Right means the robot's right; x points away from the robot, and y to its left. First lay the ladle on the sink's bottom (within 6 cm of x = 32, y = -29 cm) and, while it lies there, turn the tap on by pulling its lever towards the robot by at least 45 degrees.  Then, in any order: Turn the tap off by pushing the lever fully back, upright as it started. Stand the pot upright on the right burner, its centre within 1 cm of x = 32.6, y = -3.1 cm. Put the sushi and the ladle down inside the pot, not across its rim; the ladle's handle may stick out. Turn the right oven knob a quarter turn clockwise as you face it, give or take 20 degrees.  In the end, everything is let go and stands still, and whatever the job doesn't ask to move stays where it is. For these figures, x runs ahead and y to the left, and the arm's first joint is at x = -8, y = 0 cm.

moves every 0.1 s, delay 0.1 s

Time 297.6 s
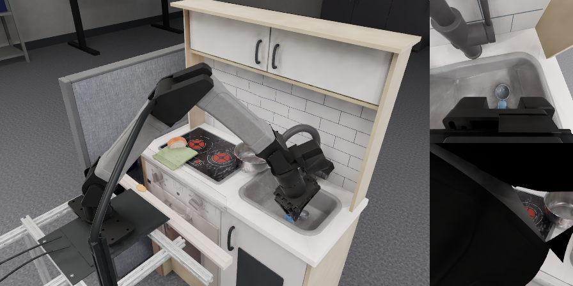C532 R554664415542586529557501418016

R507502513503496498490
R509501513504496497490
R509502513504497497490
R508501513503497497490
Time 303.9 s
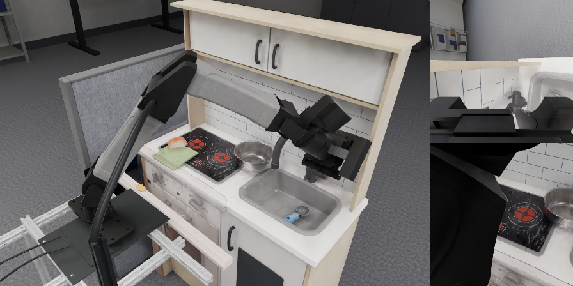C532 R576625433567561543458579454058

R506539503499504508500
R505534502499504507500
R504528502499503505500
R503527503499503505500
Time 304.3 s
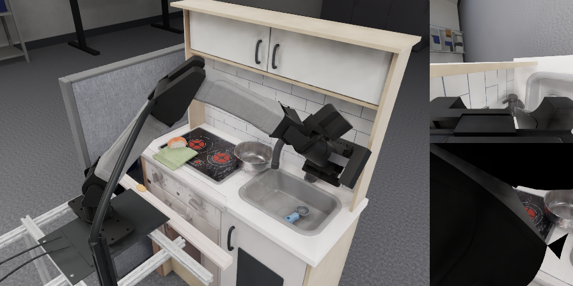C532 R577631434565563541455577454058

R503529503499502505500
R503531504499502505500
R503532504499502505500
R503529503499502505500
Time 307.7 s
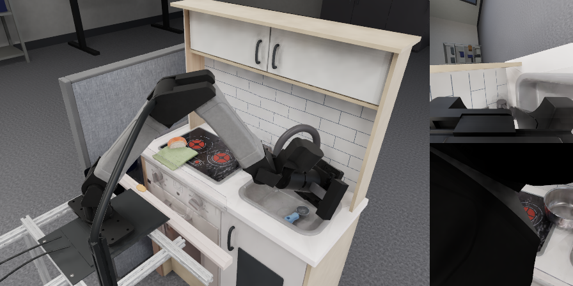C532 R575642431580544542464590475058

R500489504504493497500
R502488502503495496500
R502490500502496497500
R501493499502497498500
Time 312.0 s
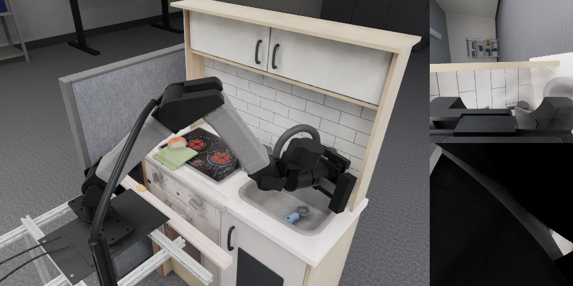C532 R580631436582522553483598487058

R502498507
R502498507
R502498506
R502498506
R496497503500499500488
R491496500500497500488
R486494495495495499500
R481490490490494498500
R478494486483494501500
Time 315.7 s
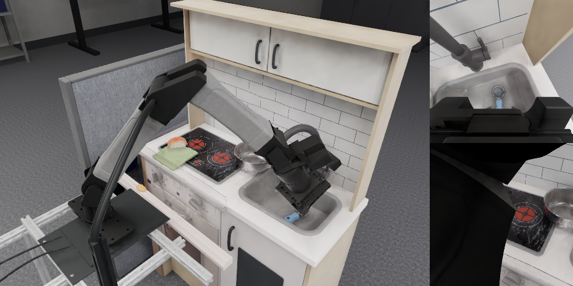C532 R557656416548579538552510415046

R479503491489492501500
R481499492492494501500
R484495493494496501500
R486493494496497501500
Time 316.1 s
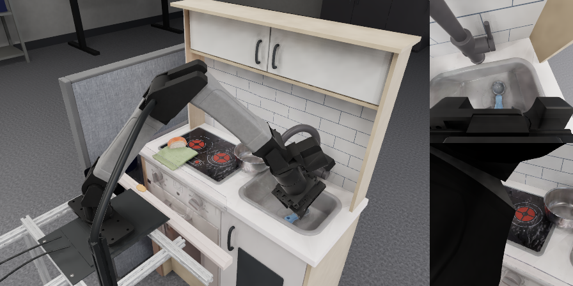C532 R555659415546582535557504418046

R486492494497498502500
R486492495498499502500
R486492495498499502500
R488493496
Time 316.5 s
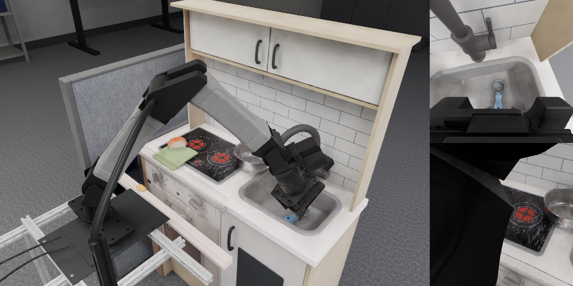C532 R554659415545583535558503418046

R493494497
R497497497
R498500498
R498502498
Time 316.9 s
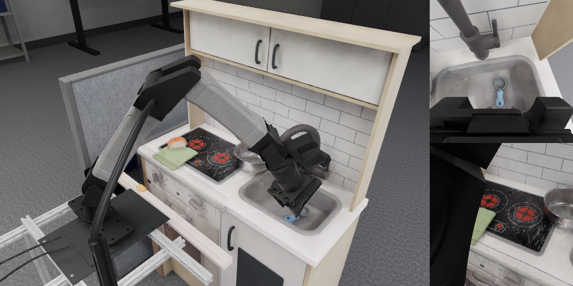C532 R552657414544583534559502419046

R499502498
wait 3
R507505508
R512509513
R513509512
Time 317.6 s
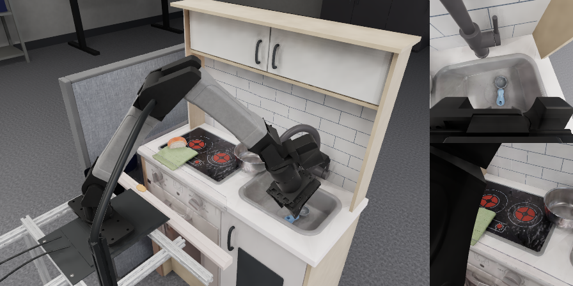C532 R551657414543584534559502419046

R514515512
R513520510
R512525507
R513520506
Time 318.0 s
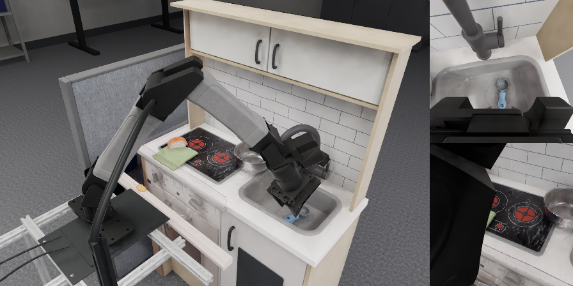C532 R552659416542584534560502420046

R515517507501502498500
R516514507501502497500
R517516508501502497500
R515518508502502497500
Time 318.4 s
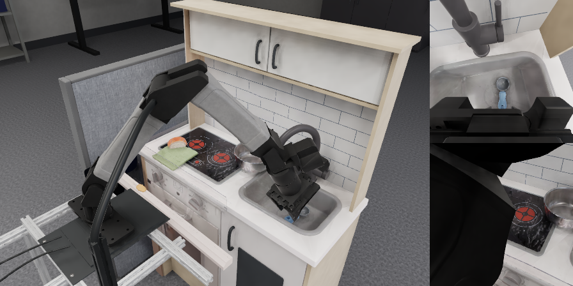C532 R552662416542585533559502419046

R515519507502502497500
R514516507502501497500
R512515507
R511514506
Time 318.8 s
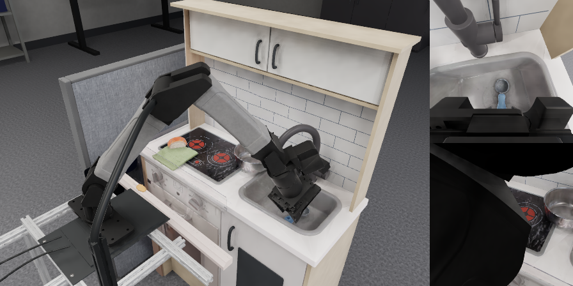C532 R553664416543584533559502419046

R510513506
R509513506
R509513506
R508510506
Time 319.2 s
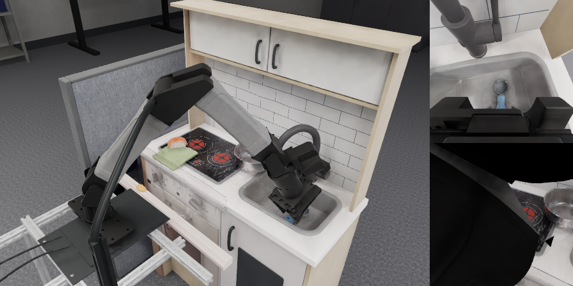C532 R554666416543584533558502419046

R508503505
R509496504
R506496502
hold
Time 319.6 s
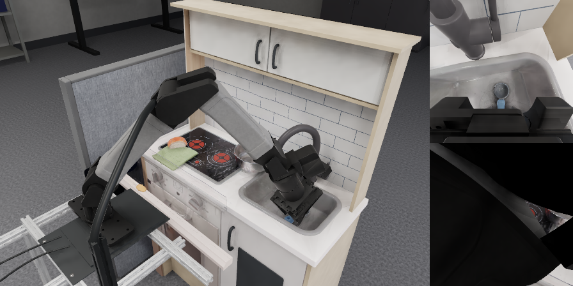C532 R556667418545583533558502419046

R497502500
R497502500
R497502500
R497502500
R497502500
R497501500
R497501500
R497501500
R497501500
R497501500
R497501500
R497501500
R498501500
R498501500
R498501500
R498501500499500501460
R498501500499500501460
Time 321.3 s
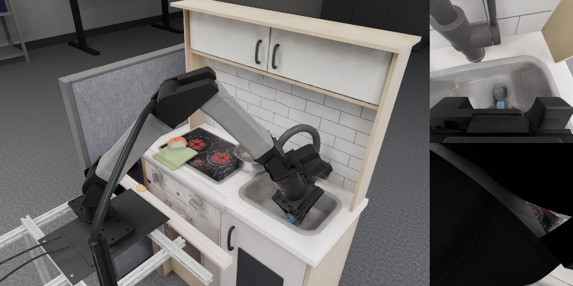C532 R556667418545583534558502419039

R498501500499500501468
R498501499499500501485
R498501499499500501486
R498501499499500501486
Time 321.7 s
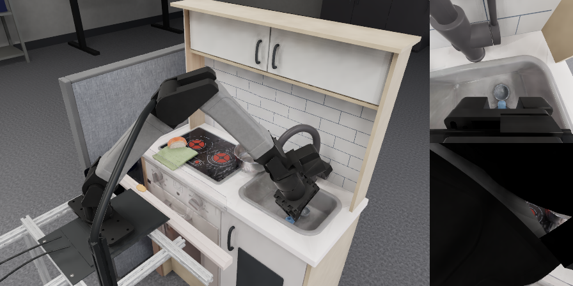C532 R556667418545583534558502419015

R498501499
R498501499
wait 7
R499503499500501501514
R498504499500501501508
R499504500500500501507
R502503500500500499494
R505501500
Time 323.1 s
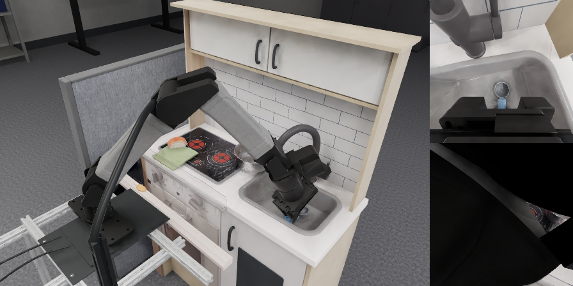C532 R554668418542584533558503419020

R506501500
R506501500
R506501500500500497500
R506500500500500497500
R506500500
R506500500500500497500
R506500500
R506498500
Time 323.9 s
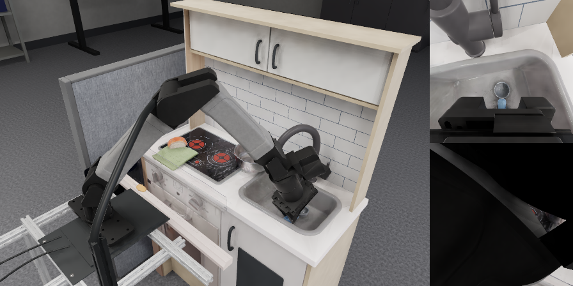C532 R554669418542584533558503419021

R505498500
R504498500
R503498500
R501498500500500499478
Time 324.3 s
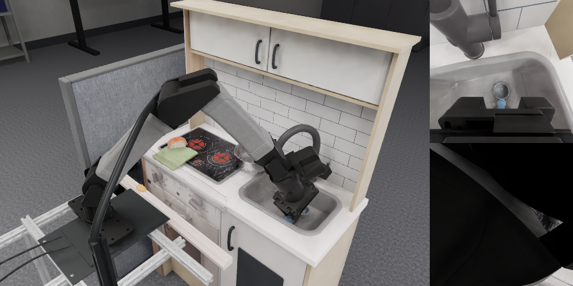C532 R555668418544584533558502418021

R499499500500500500478
R499499500500500500483
R498499500500500501483
R498499500501500501483
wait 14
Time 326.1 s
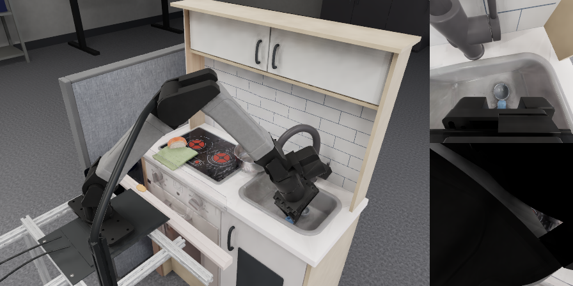C532 R556668418544583533558502419017

hold
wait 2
R495478496500501500490
R490456491500502499490
R477443482500508499490
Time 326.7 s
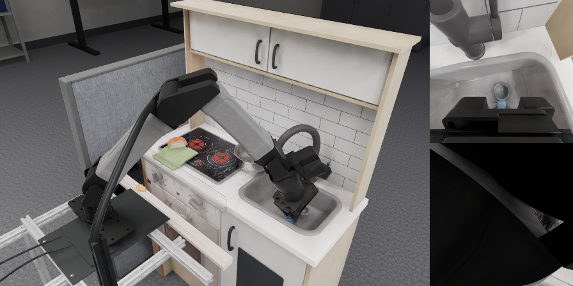C532 R554668418543584534558503419017

R472433474500513496490
R465439479500517493490
R459451487499519492490
R459466500498518492490
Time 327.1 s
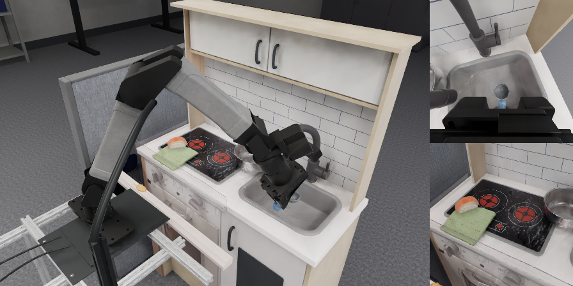C532 R543650413547583531550503414017

R469473509498517489490
R480473516498515486490
R495476511498513486490
R496473509498514485490
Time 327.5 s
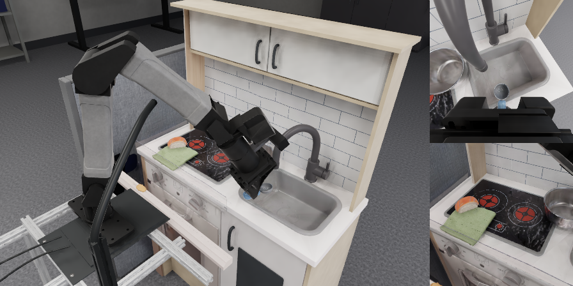C532 R525644417551582524541502409017

R494472509498515484490
R484471513498515484490
R485470521499514484490
R489470524499514483490
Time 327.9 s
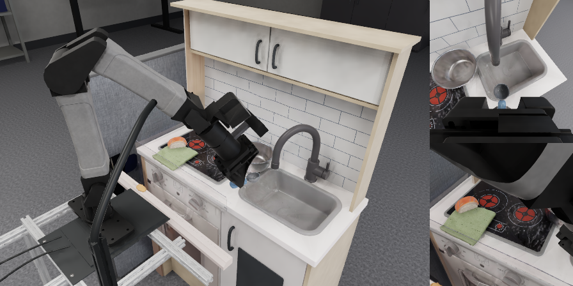C532 R517639422559579518534496406017

R499477515499513486490
R509482517499504489490
R517485520498495492490
R526486530497486493490
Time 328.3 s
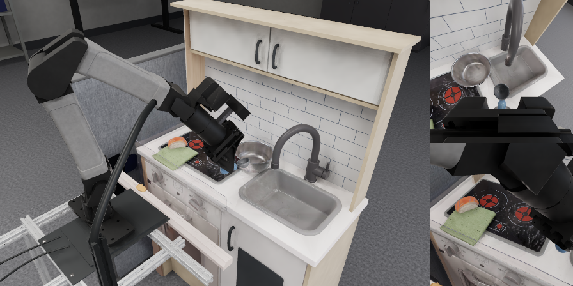C532 R512635429565575516532492405017

R534486540497480493490
R532485533498484493490
R530486533499483493490
R528486533499483493490
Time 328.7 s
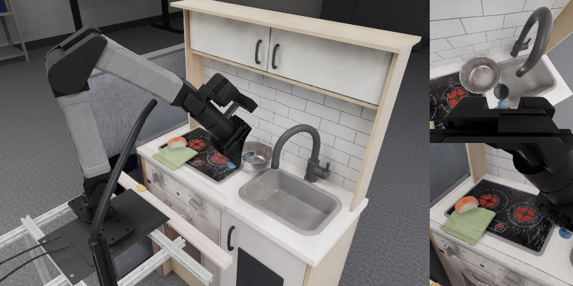C532 R518635437562576522545489411017

R529487535500482494490
R523488528500487494490
R519489524500488495490
R517491521500489496490
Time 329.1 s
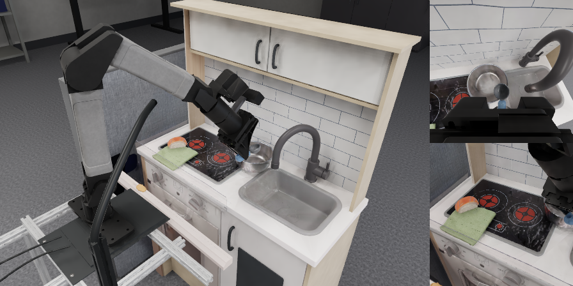C532 R523634444559575529557487419017

R517491522500490496490
R516492520500491496490
R513493518500492497490
R512494517500492498490
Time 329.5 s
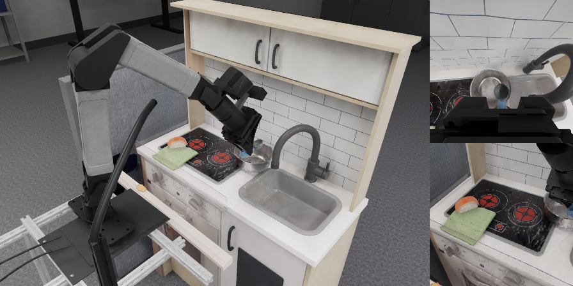C532 R526633448557575534563486424017

R512494516499493498490
R512494516499493497490
R510494514500494497490
R508495511500495498490
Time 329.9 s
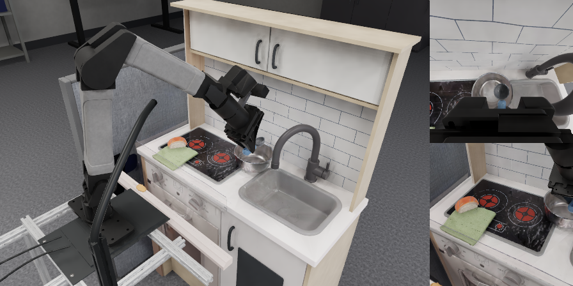C532 R527633450555575536567486427017

R508494509500497498490
R508494509500498497490
R508494508501498497490
R508494508501498497490
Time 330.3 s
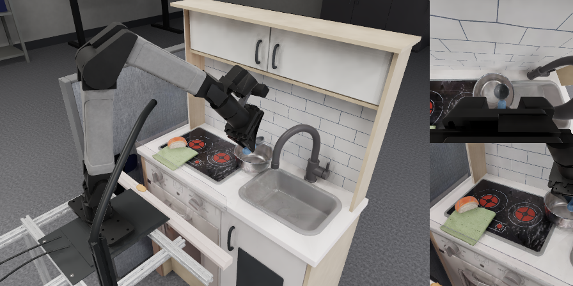C532 R527633451554575537569486429017

R508495507501499497490
R506495506
R504497503
R503498502
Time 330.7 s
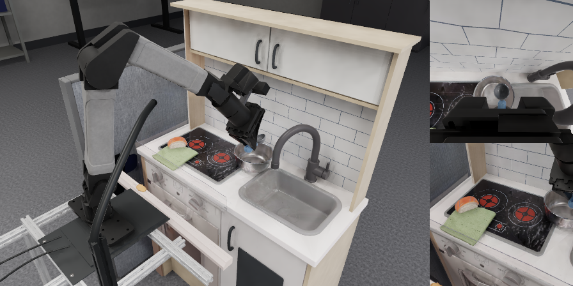C532 R528632453554575538570485430017

R504498501
R504498500
R504498500
R503497500
R503498500
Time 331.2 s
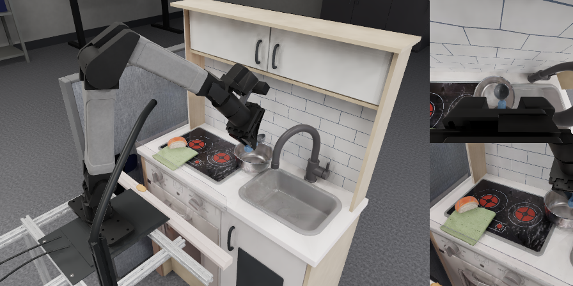C532 R529632453555574538570485430017

R502499500
hold
hold
hold
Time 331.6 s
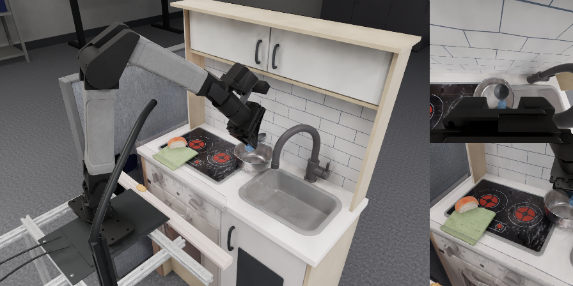C532 R529632453556574539570485430017

hold
R505512503
R510522507
R509522507
R506522506497500503490
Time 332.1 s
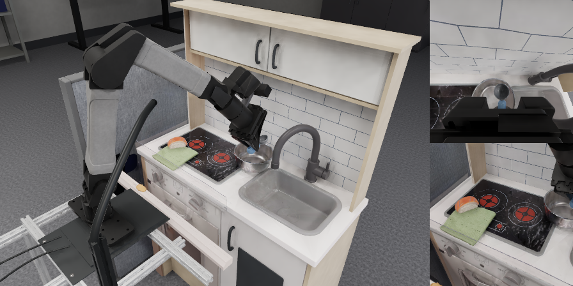C532 R531636454555574539570485430017

R504516506496500503490
R504510506496500502490
R500513502494500504490
R498515498493501506490
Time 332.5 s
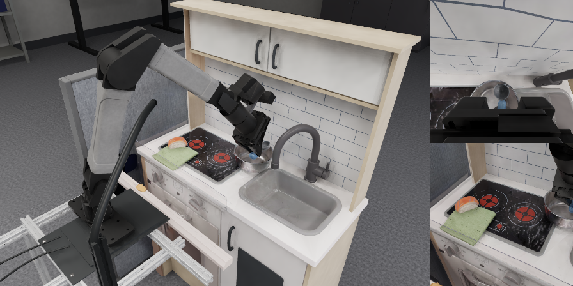C532 R533641457553576538571485431017

R496518496492501508490
R492516493492501508490
R488516492492501508490
R487516492491500508490
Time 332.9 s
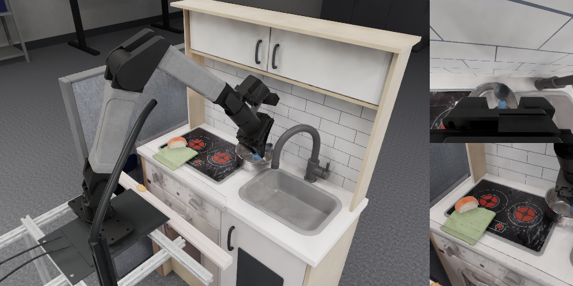C532 R535643458551578535571485431017

R489517493491500508490
R489517493491500508490
R489517492491500508490
R489514492492500507490
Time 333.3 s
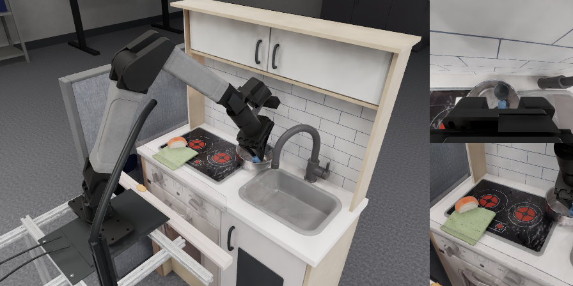C532 R535646458548581532571484432017

R489511492494500506490
R489508492495500505490
R490507493495500505490
R490507493495500505490
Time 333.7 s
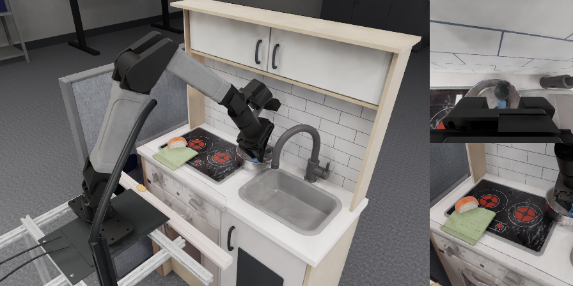C532 R535648458547583530572484432017

R490507493495500505490
R491506494496500504490
R493505496497500503490
R496503498
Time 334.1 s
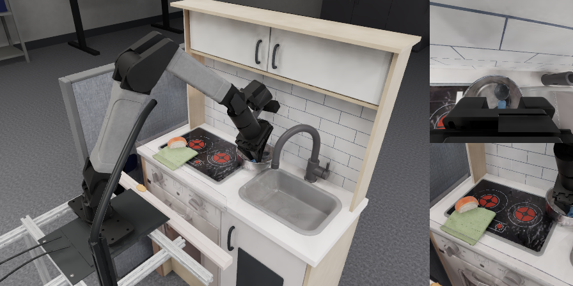C532 R533649456544585528572485432017

R499501499
hold
hold
hold
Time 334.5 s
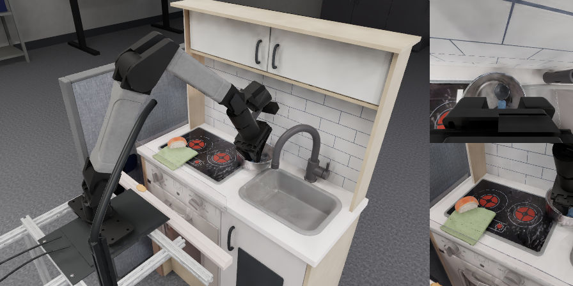C532 R532650456543586526572485433017

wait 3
R501499500501500499514
R501499501501500499512
R501499501501500499511
hold
hold
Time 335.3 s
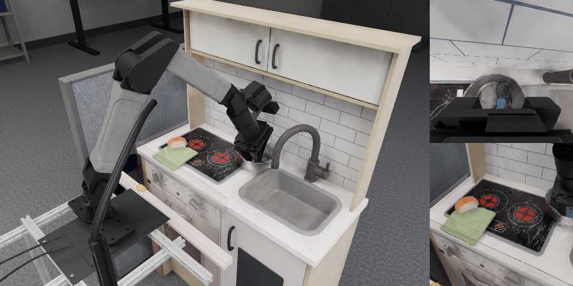C532 R532650456543586526572485433028

hold
hold
R502487501506500494500
R502475502511500489500
R500463504516500485500
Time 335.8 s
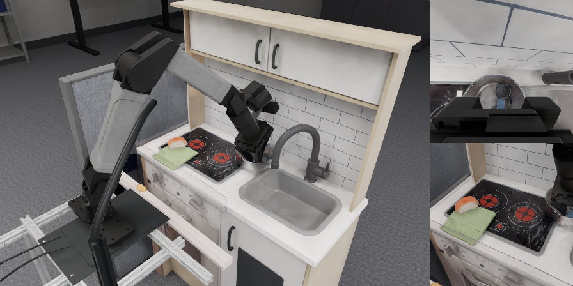C532 R532650456545585527572484433028

R500451509519500482500
R499449520522500481500
R495453526523500482500
R488467534520498487500
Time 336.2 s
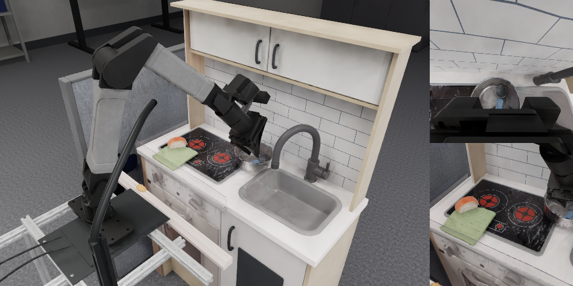C532 R531640457557573537569481430028

R481478543517496492500
R480488546513495497500
R481493540510496500500
R488496523507498501500
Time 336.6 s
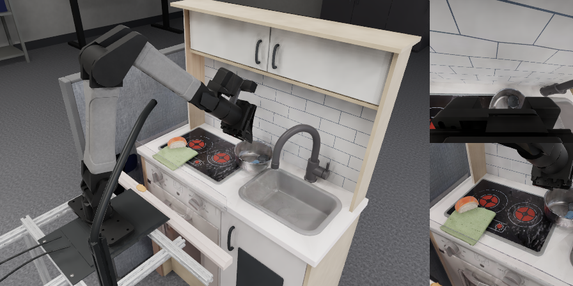C532 R526635469561563549571484431028

R495506511502501504500
R499515505498502506500
R500520504496502508500
R498515504497501507500
